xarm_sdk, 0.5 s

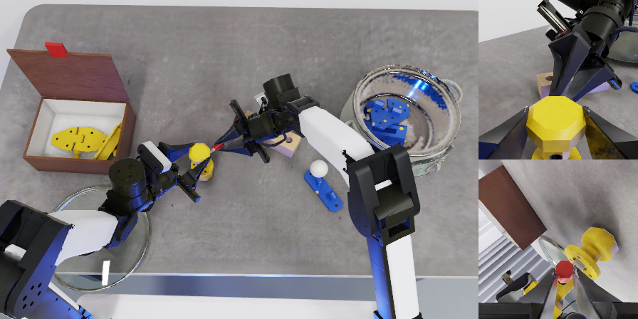R 397 42 83, -15 86 -50, -51 -50 -71, 14. L 362 86 111, 68 -69 -25, -71 -70 0, 44. Camera 2 1 882, 41 0 -91, 1 -100 1
right.set_servo_cartesian([397.1, 41.7, 83.3, -125.2, 30.4, -9.8])
right.set_gripper_position(133)
left.set_servo_cartesian([361.9, 85.7, 111.3, -179.9, -75.6, -45.5])
left.set_gripper_position(422)

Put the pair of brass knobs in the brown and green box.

right.set_servo_cartesian([390.3, 50.3, 82.5, -125.6, 30.1, -10.3])
right.set_gripper_position(0)
left.set_servo_cartesian([362.1, 85.7, 111.3, -180.0, -75.6, -45.5])
left.set_gripper_position(0)
